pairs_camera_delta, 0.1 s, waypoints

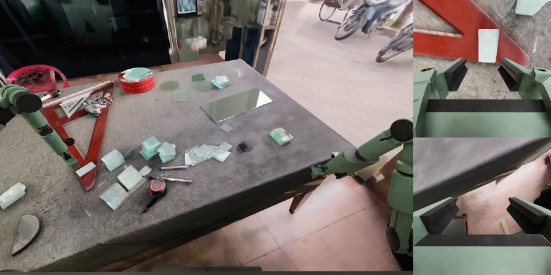R 459 152 696, 0 51 86, 100 1 -1, 75. L -572 108 761, 0 72 70, 79 43 -44, 54. Base. Camera 679, 0 -71 -70

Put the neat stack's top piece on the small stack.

R: position x=+0 y=+0 z=+0 | L: position x=+23 y=+3 z=+13 grip=+2 | base forward=+0 left=+0 turn_left=-0.1
